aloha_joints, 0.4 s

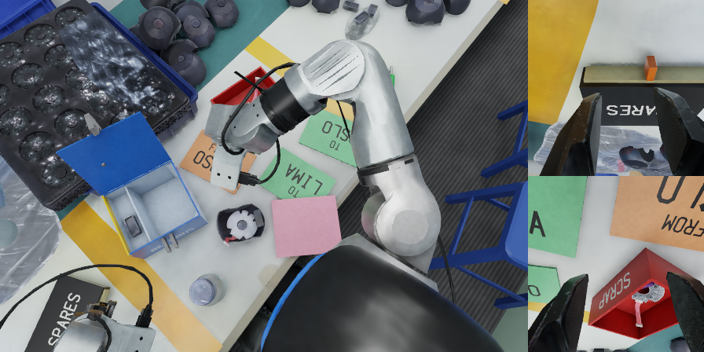R joints -107 -57 113 -15 23 41 58, 281 -180 85, 5 -24 -97, 95 31 -2, 55. L joints -106 80 -118 -9 26 -22 -47, 300 222 70, 32 10 -94, -32 95 -1, 34. Camera 102 10 690, 18 -25 -95, -82 -57 0
[-1.858, 1.403, -2.066, -0.155, 0.460, -0.390, -0.812, 0.41, -1.862, -0.999, 1.965, -0.259, 0.407, 0.718, 1.018, 0.66]

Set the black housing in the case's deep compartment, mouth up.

[-1.857, 1.403, -2.066, -0.155, 0.460, -0.390, -0.812, 0.41, -1.815, -0.936, 1.607, -0.332, 0.445, 0.304, 1.116, 0.68]
